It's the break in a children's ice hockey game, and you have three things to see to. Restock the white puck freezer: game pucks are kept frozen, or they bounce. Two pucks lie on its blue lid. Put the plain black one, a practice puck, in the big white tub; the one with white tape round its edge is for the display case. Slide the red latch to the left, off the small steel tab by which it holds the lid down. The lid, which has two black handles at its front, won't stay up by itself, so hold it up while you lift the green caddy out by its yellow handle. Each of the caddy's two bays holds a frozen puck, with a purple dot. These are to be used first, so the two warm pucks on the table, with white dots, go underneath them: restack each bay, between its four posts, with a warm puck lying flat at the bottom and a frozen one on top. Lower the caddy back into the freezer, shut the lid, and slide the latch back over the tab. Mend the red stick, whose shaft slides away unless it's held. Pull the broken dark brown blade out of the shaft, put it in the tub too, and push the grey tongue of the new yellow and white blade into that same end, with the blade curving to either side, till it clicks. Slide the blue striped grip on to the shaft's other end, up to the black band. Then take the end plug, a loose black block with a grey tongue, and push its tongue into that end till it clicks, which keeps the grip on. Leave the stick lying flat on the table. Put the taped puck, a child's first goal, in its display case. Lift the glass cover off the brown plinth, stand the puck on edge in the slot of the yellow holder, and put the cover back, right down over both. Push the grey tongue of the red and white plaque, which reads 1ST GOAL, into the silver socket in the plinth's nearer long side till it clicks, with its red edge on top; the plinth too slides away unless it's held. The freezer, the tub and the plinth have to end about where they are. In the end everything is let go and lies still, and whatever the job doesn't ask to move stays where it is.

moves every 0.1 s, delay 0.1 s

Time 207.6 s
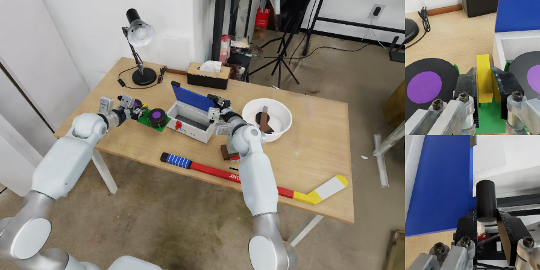C552 R513683444468523592516406529021e548679287 L441690440542549576587502451012e381658296

L530494505e493506516
L541494503502501498490
L528494502
L526495502e499505513
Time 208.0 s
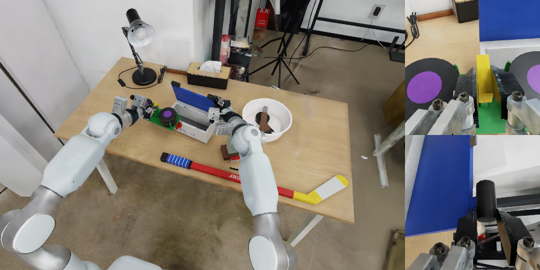C552 R513683444468523592516406529021e548679287 L452690442542548577587502451012e382660301

L530494504e498507519
L540494503
L528493502
L526493503e501507517
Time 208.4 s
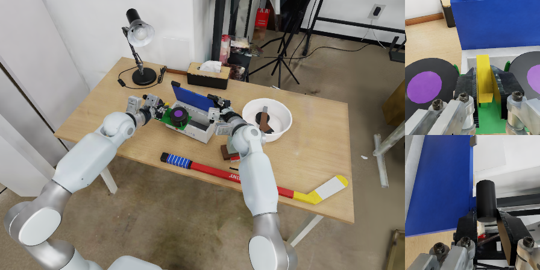C552 R513683444468523592516406529021e548679287 L464690442542548577587502451012e385661307

L530493505502500499490e500510522
L540495503
L527494502
L522494504e503509518
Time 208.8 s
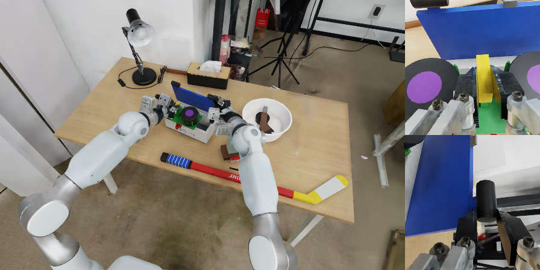C552 R513683444468523592516406529021e548679287 L476690443543548577587502450012e388664314

L520495507e499513524
L524499506
L520498505
L513495504e501509514
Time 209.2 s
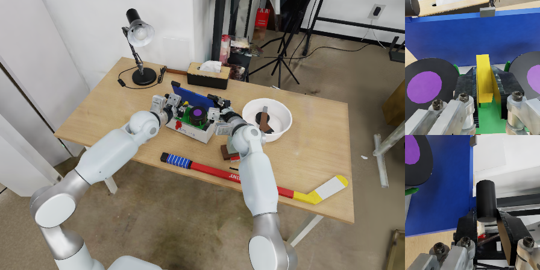C552 R513683444468523592516406529021e548679287 L484691446542548577587502451012e390667320

L507498504e493511515
L503501504
L500503505
L501502504
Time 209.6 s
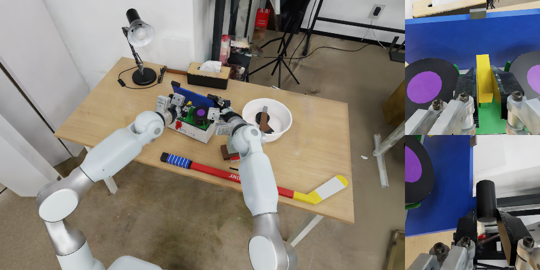C552 R513683444468523592516406529021e548679287 L486693447542547577587502451012e389670325

L501503503e493509510
L501503503e491510512
L502502502
L502500501
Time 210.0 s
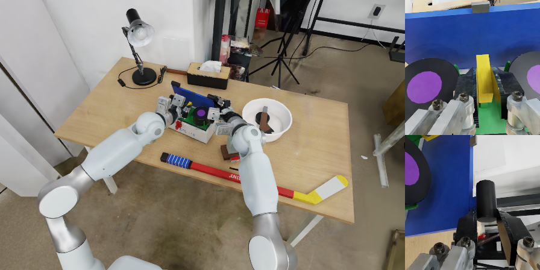C552 R513683444468523592516406529021e548679287 L486696448542547577587502451012e388672327

L500497501
L500496500
L500496500
L500495500
L499496500
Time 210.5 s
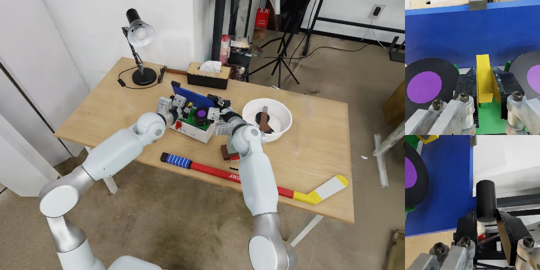C552 R513683444468523592516406529021e548679287 L487696448543547577587502451012e388673328

L499497501
L499497501
L500498500
L500498500
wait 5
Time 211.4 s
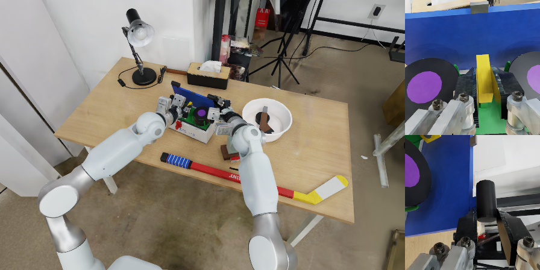C552 R513683444468523592516406529021e548679287 L487695448543547577587502451012e388673328

L500503500
L500506500
L500511500
L500513500
L499512498e492507506
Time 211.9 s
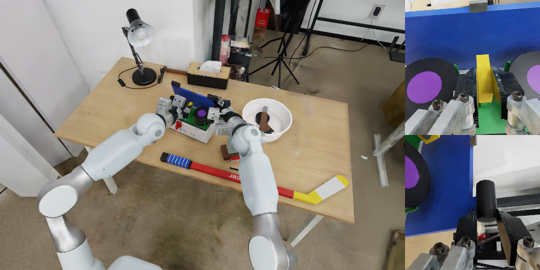C552 R513683444468523592516406529021e548679287 L487696448543546578587502451012e387673328

L497510497e490506505
L500510498497501501490
L502511500496501502490
L502510501497500502490
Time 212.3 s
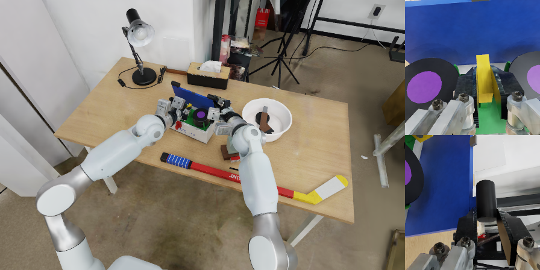C552 R513683444468523592516406529021e548679287 L486697448543548577587502451012e386674329

L502511502496500502490
L502514502495500502490
L502511502496500502490
L501508501
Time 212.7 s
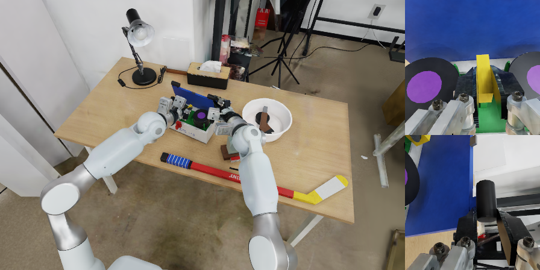C552 R513683444468523592516406529021e548679287 L487700449541552575587501451012e388675331

L501506501e499504504
L501505500e498504504
L500504500
L499503501
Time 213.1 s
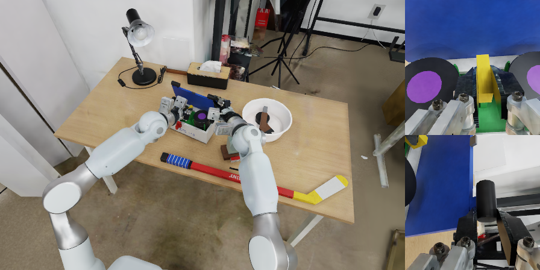C552 R513683444468523592516406529021e548679287 L487701448541552575587502451012e389676331

L499503501
L500502500
hold
hold
